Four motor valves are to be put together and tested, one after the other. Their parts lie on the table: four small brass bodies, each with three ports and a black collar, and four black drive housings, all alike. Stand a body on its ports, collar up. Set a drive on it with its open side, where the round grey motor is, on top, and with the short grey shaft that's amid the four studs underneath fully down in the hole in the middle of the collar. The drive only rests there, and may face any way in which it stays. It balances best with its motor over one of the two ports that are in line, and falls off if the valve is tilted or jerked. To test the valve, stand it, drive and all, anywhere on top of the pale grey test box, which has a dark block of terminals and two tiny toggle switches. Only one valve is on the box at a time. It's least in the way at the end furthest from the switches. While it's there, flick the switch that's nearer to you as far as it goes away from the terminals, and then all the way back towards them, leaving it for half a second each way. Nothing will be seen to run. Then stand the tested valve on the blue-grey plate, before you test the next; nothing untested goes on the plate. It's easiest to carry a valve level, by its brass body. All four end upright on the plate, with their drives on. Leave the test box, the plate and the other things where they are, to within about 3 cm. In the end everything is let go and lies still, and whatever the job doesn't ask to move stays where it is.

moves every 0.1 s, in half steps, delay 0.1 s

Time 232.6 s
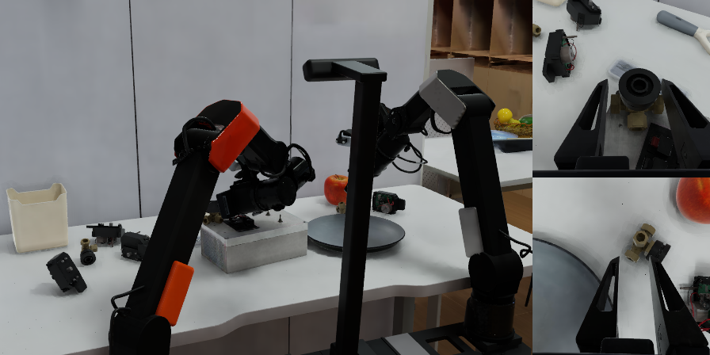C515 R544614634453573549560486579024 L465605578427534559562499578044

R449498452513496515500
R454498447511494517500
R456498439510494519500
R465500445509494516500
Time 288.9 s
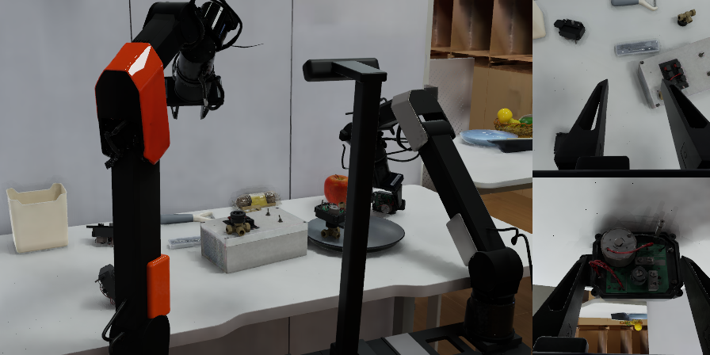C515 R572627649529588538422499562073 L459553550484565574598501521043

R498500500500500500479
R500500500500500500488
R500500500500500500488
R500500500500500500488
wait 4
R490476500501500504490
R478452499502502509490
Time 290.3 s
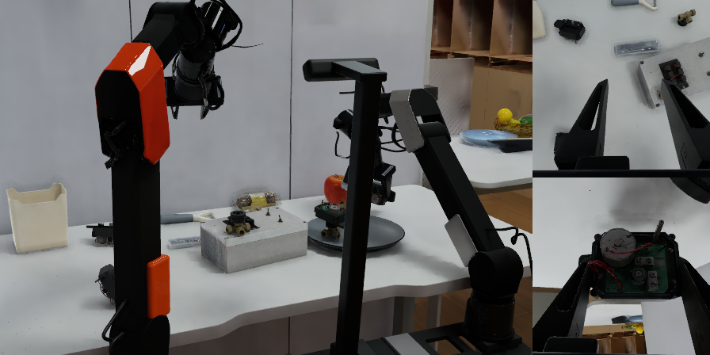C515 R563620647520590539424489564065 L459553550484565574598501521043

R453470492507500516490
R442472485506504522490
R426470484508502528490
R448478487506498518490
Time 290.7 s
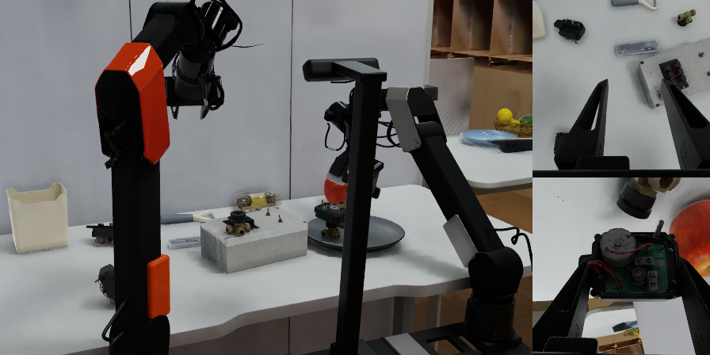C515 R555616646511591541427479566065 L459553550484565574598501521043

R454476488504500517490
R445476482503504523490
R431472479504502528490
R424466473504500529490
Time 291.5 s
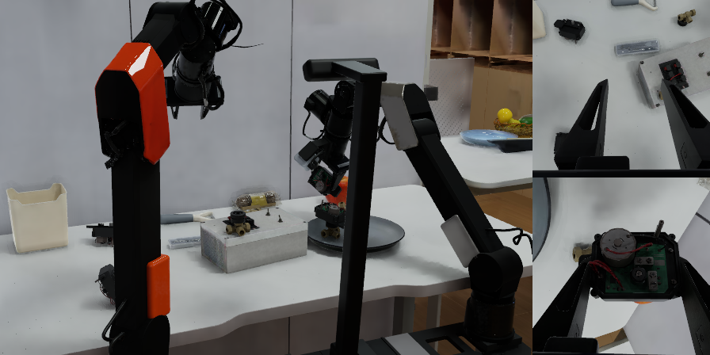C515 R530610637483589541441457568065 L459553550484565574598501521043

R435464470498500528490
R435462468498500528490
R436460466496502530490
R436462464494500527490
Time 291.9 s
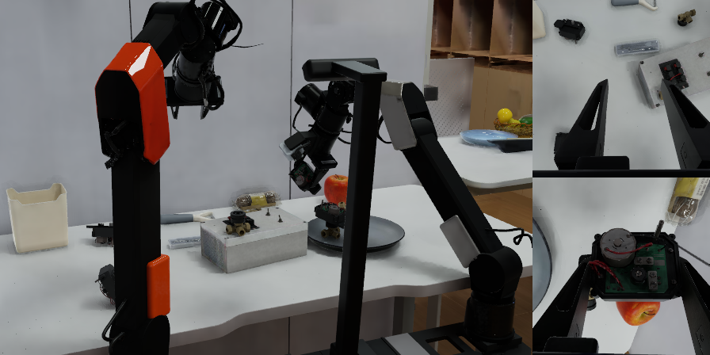C515 R516605630466586538453449572065 L459553550484565574598501521043

R438466458492500527490
R438468456492500527490
R439470450491498525490
R442472447487498524490
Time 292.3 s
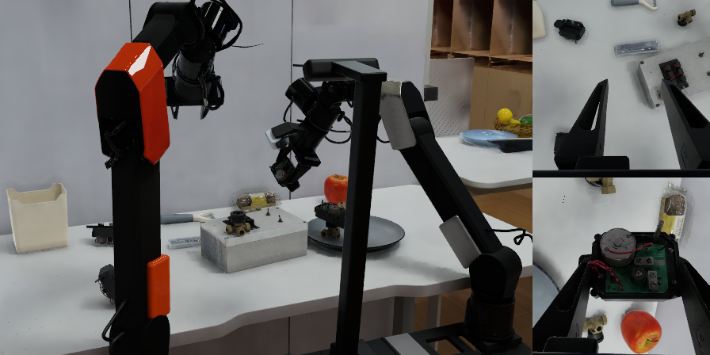C515 R504600622452581533463447577065 L459553550484565574598501521043

R444474445487498524490
R445472443487498522490
R464478459493496515490
R466480458491496514490
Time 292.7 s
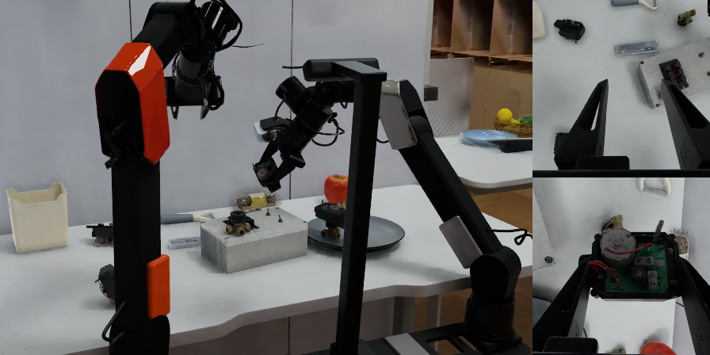C515 R494597612441577524469451582065 L459553550484565574598501521043

R462478451486498517490
R454476439484496519490
R465482452489496514490
R471482453487496512490
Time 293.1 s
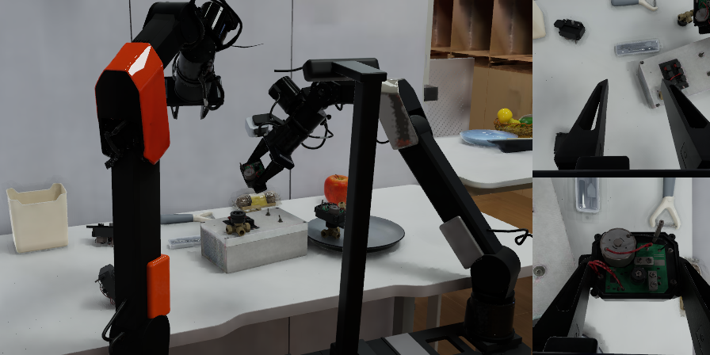C515 R487595602434573515473458586065 L459553550484565574598501521043

R469482444483496513490
R461480432482494517490
R470482449489494512490
R476486450488496510490
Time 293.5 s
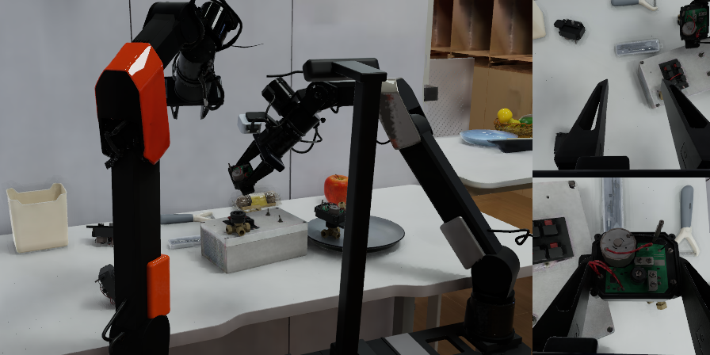C515 R481594592429570505474466590065 L459553550484565574598501521043

R474488441481496512490
R469486428479492514490
R479488446488494510490
R482490449486494507490
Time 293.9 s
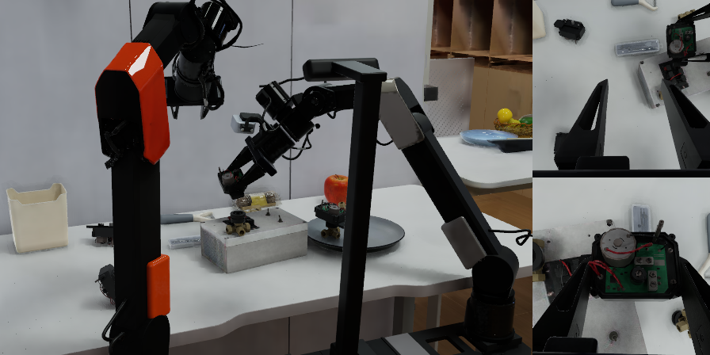C515 R476594581425566495473477593065 L459553550484565574598501521043

R481490438481494510490
R478492430479492512490
R486494444486492507490
R492498459490494506490
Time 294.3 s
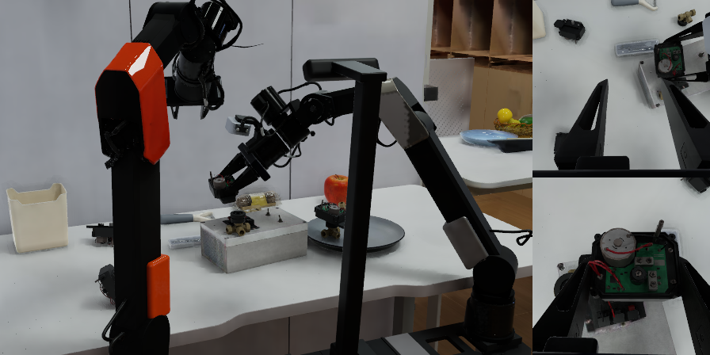C515 R472594570422561484471488595065 L459553550484565574598501521043

R494498464490496506490
R496498462489496506490
R495498464491496504490
R496494472495496505490
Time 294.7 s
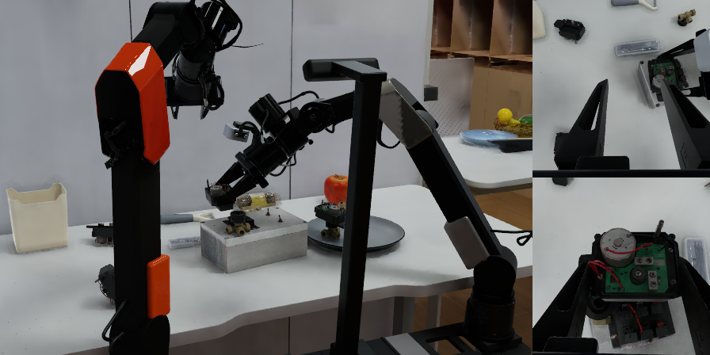C515 R471596563422558478469495595065 L459553550484565574598501521043

R496492479495496505490
R498490481495496505490
R498492483497498505490
R498492481497498505490
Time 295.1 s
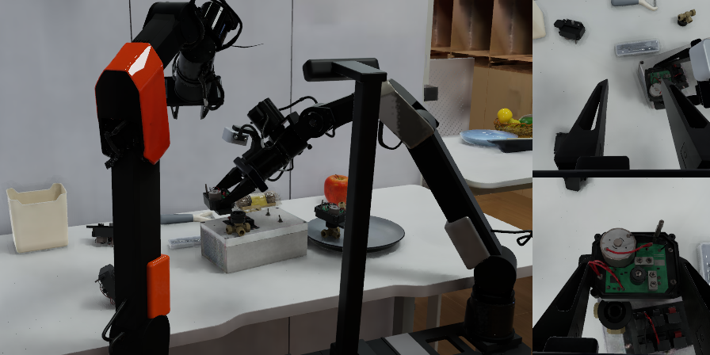C515 R471597560422557474467498595065 L459553550484565574598501521043

R498492481497498505490
R499490487
R497488493
R499486496
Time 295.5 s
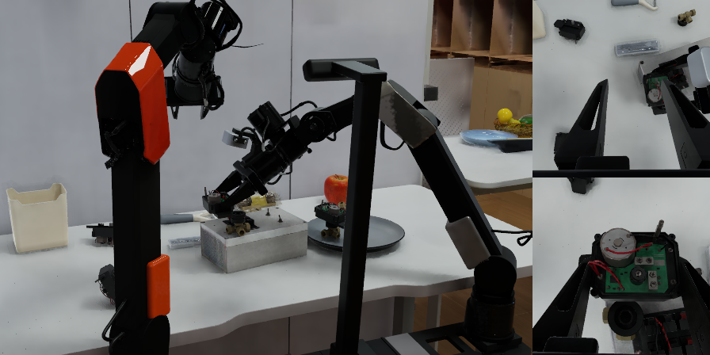C515 R471598557421556473467500594065 L459553550484565574598501521043

R499486496
R498486498
R498486498
R498488498
R498492498
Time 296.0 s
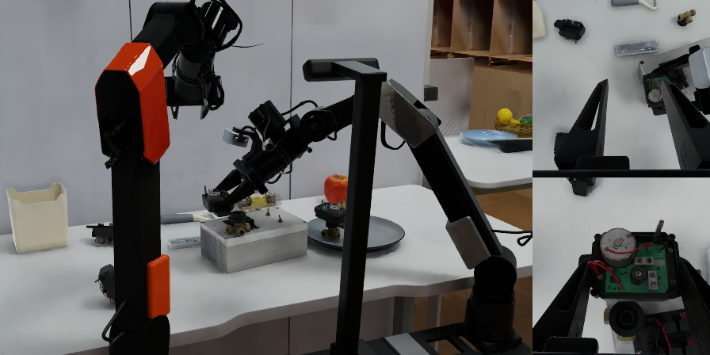C515 R471597557421555472467500594065 L459553550484565574598501521043

R498496500
hold
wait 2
R514496503
R523494505
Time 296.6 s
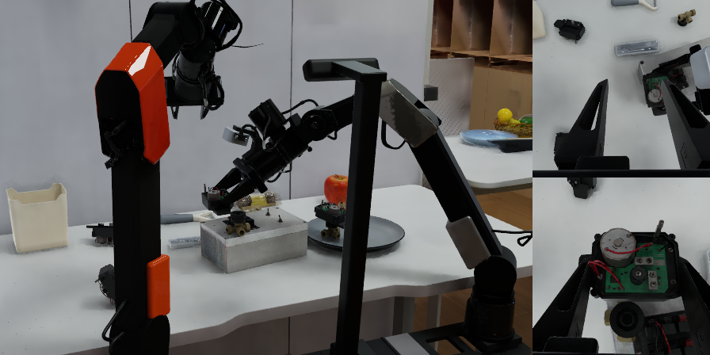C515 R471596557421554472467499594065 L459553550484565574598501521043

R527494506
R523498509500500502490
R517502506
R515508505
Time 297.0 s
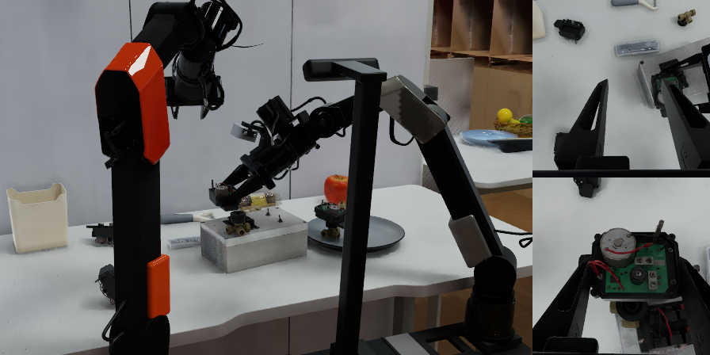C515 R474594557420553471466499594065 L459553550484565574598501521043

R516512503
R515512505
R513510505
R509508504
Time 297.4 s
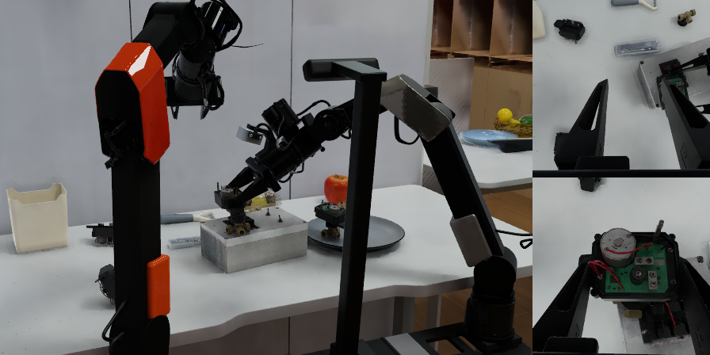C515 R477596557420553471466500594065 L459553550484565574598501521043

R505506503
R503504503
R502502502
hold
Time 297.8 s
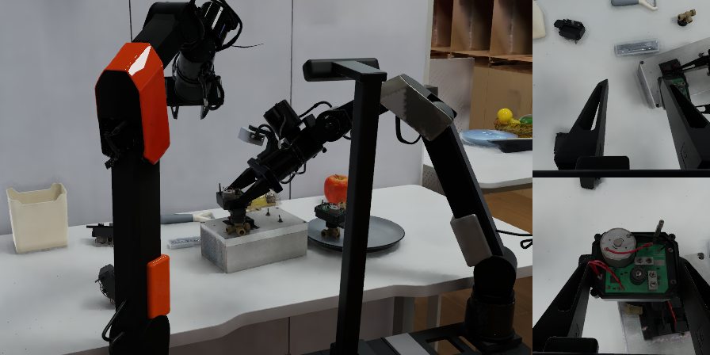C515 R478596558420553471466499594065 L459553550484565574598501521043

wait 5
R500508502
R500512502
R498512502
R498512502
R498514502
R498512500
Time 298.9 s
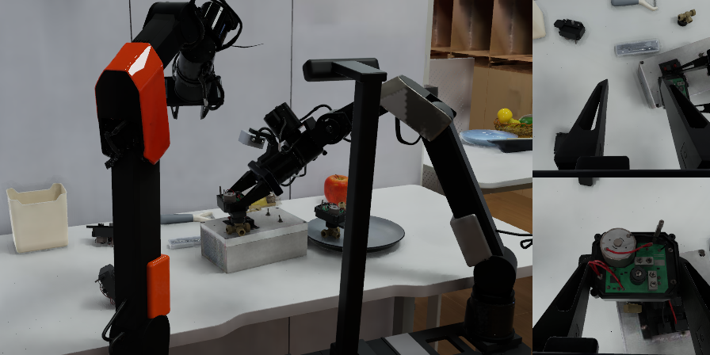C515 R478598558420553472466499594065 L459553550484565574598501521043

R498512500
R498510500
R498510500
R498510500
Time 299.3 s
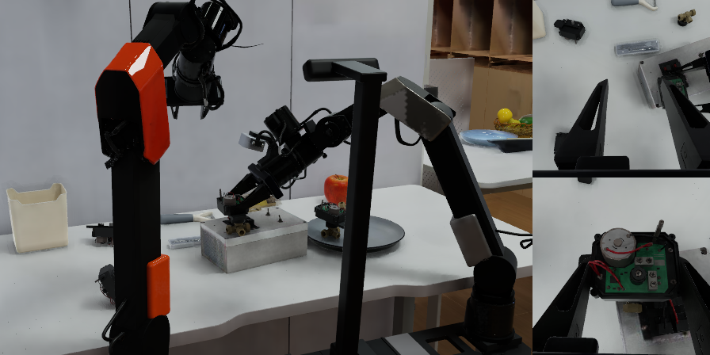C515 R478599558420553472466499594065 L459553550484565574598501521043

R498508500
R498506500
R498504500
R498504500
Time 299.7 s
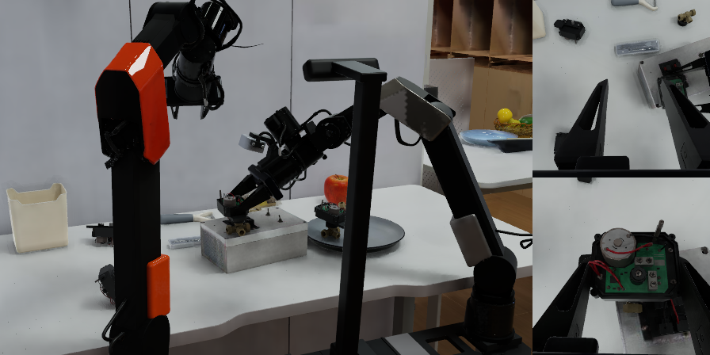C515 R478600558420553472466499594065 L459553550484565574598501521043

hold
R498502500500500500508
hold
hold
R500504500
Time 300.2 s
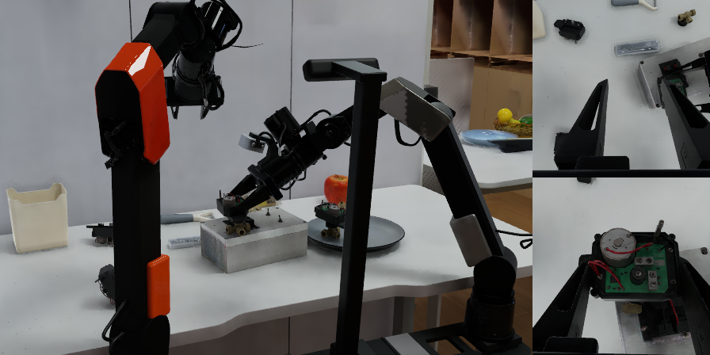C515 R478600558420553472466499594065 L459553550484565574598501521043

hold
hold
R500502500500500498518
R500502500500500498518
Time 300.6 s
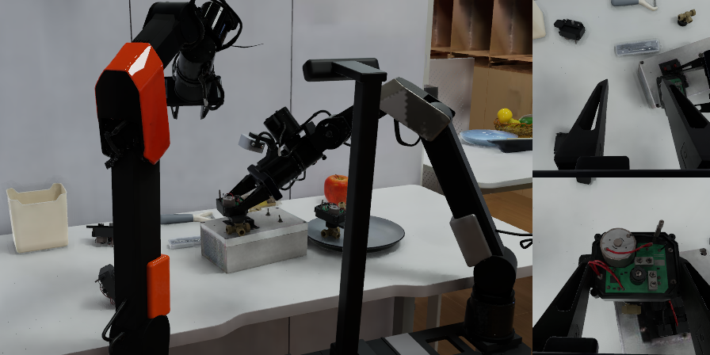C515 R477600558420552472466499594068 L459553550484565574598501521043

R500504500500500498512
R502502500
hold
hold
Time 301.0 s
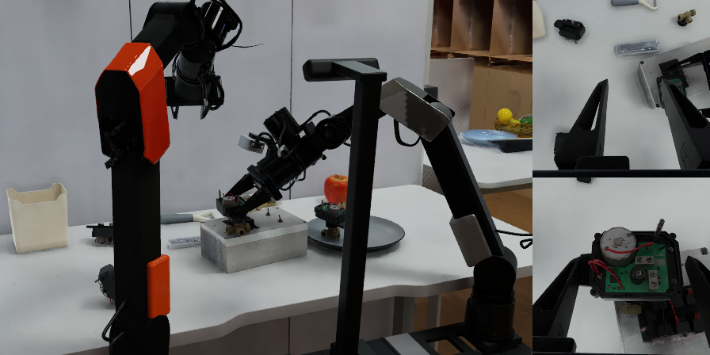C515 R477600558420553472466499594082 L459553550484565574598501521043

hold
R519486506
R538472514
R548460525500510498500
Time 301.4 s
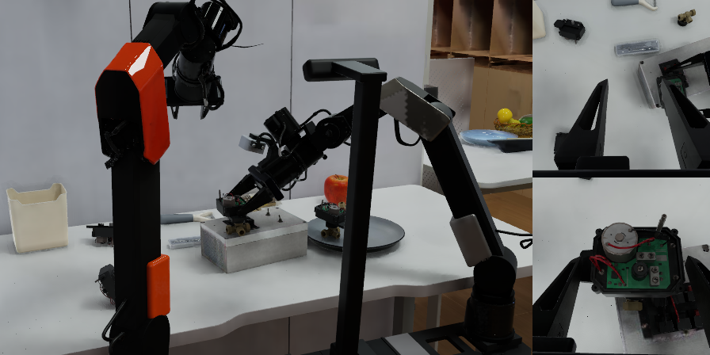C515 R479600558421554471466499594082 L459553550484565574598501521043

R547456529503520497500
R530470523504528493483
R512480519504534491483
R503486515506536491469
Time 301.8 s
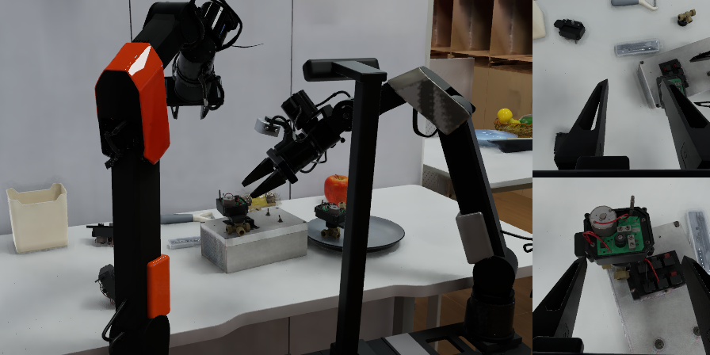C515 R486593564419556483478498597076 L459553550484565574598501521043

R500486510506534493478
R502482511506534499467
R503480515506534501478
R507480514505534503480
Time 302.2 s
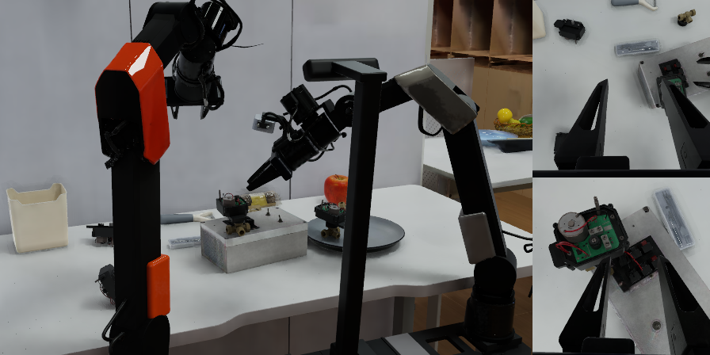C515 R486592568422562506504495600038 L459553550484565574598501521043

R509482514505536505491
R514480513507536508495
R514480513506534510500
R516486512504532511500
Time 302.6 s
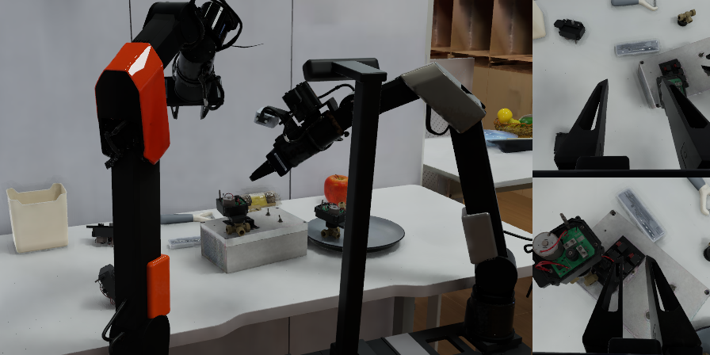C515 R488589572425559530531492595018 L459553550484565574598501521043

R518488510504534511500
R519502506504534511500
R518510502506532511500
R521528498506532511500
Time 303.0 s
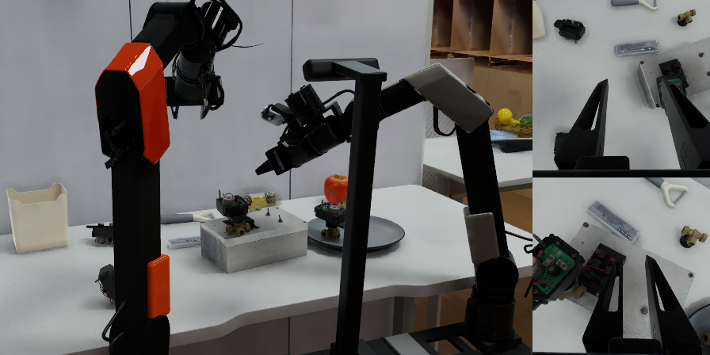C515 R491586576431552550555492583018 L459553550484565574598501521043

R524538495505532513500
R529552488505532513500
R530556486504528511500
R522546484503516505500
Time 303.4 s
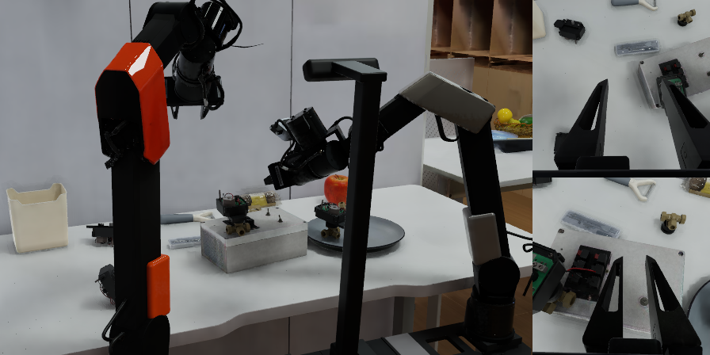C515 R497593576442542570576497565018 L459553550484565574598501521043

R519538488503512503500
R519528490503510507500
R519528490503508505500
R516524493502508502500
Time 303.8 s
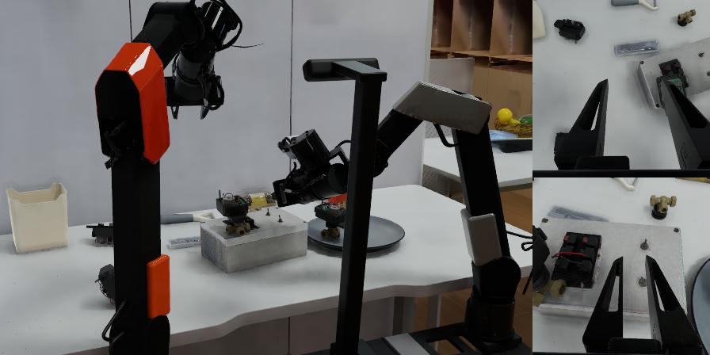C515 R501599574447538576582498557018 L459553550484565574598501521043

R514520493502506502500
R510516494502504502500
R510516494502504502500
R509516496502504502500
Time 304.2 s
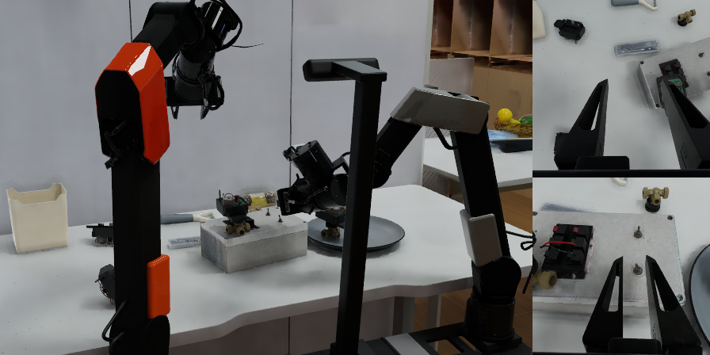C515 R503602573450536579584499553018 L459553550484565574598501521043

R511516494502504502500
R507512495
R503508497
hold
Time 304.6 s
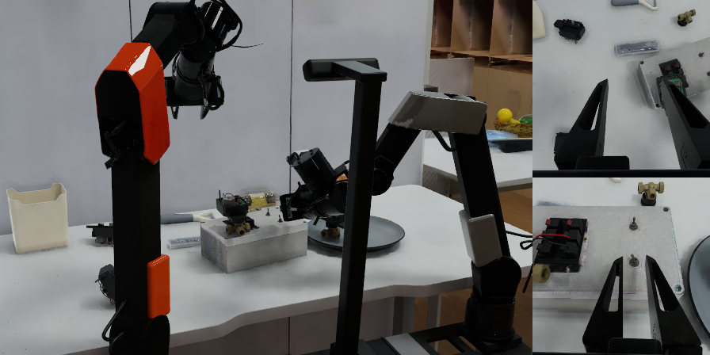C515 R504605573452534581586500552018 L459553550484565574598501521043

hold
hold
R496510509
R491520521
R490528528
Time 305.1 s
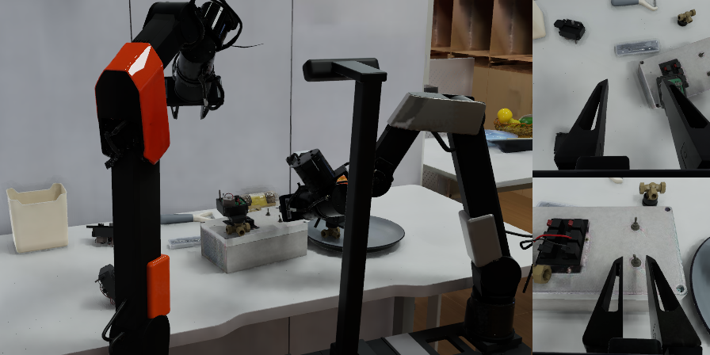C515 R504605573451534580586501552018 L459553550484565574598501521043

R491530531
R493522525495506505500
R494514519491508512500
R499504512491506512500
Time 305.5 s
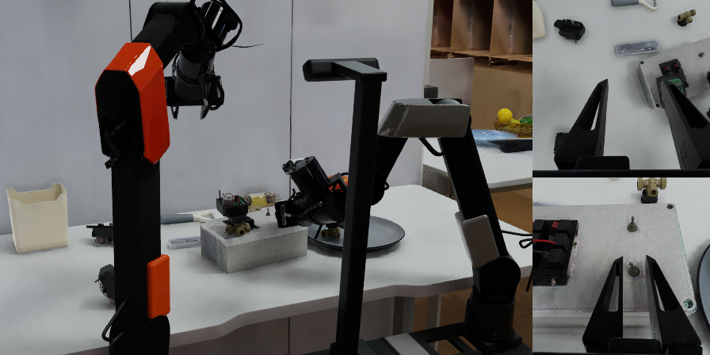C515 R502610578452535581587503550018 L459553550484565574598501521043

R506498510493504513500
R514496511496504509500
R520498512497502505500
R518498510
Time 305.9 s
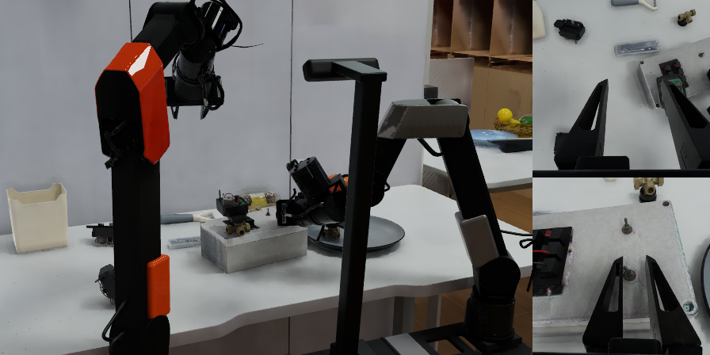C515 R503611580452535580587511547018 L459553550484565574598501521043

R516498510
R510498508
R510498508
R505500505504502493500
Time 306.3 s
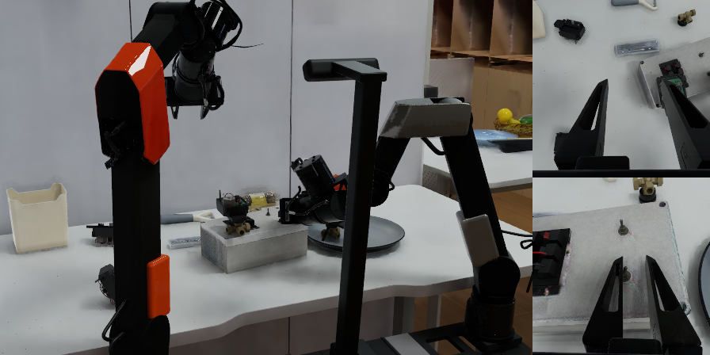C515 R504610580450535580587514548018 L459553550484565574598501521043

R500500500507500487500
R494500499509498486500
R491502496509496488500
R489504494507494487500
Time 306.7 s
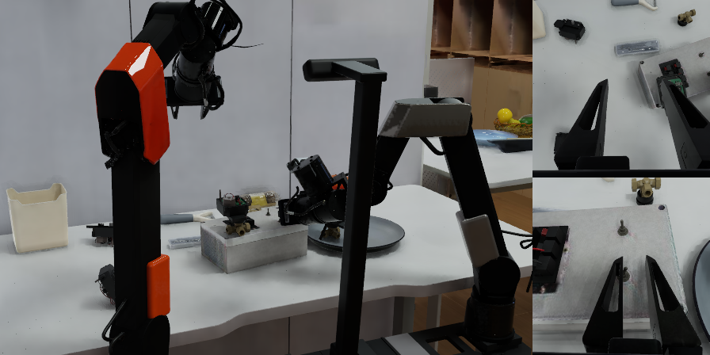C515 R504610580452534581587506549018 L459553550484565574598501521043

R493500494504496493500
R497498497
hold
hold
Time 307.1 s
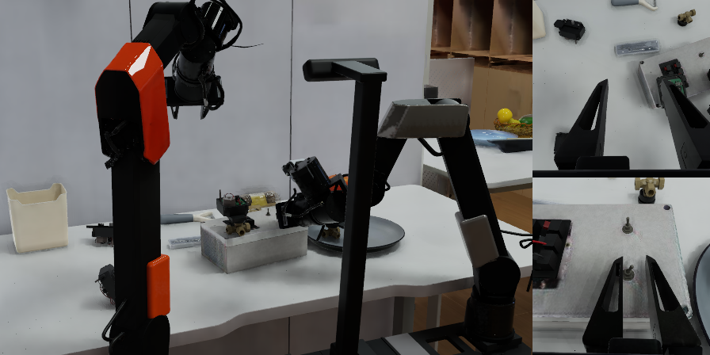C515 R503611580452535581586500551018 L459553550484565574598501521043

R491498496506496489500
R486498491513490478500
R480500488509492486500
R480500488503498495500
R484500490
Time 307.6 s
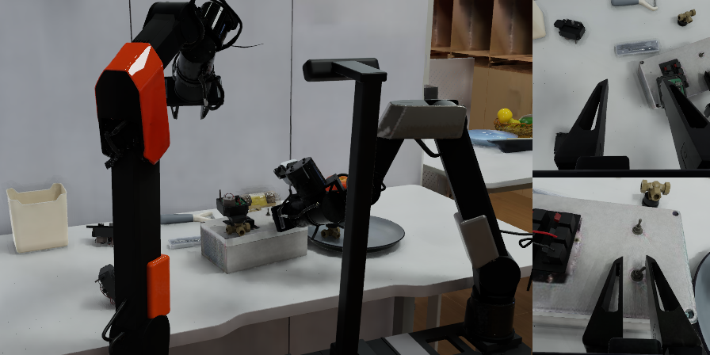C515 R501611578453534581583488554018 L459553550484565574598501521043

R486500491
R491500494
R493500494
R498500498496498507500
